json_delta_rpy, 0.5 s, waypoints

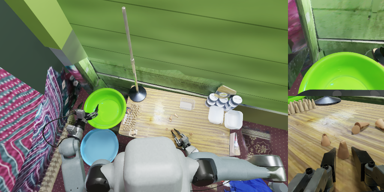R 241 -197 12, 83 47 -31, 50 -87 0, 26. L 418 343 234, 93 -24 -28, -24 -97 2, 101. Camera 40 12 1210, 38 -1 -93, -7 -100 -2

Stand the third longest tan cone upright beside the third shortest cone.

{"right": {"position": {"x": -9.3, "y": -7.6, "z": 15.2}, "rotation": {"roll": -0.6, "pitch": -0.1, "yaw": 0.2}, "grip": 0.26}}
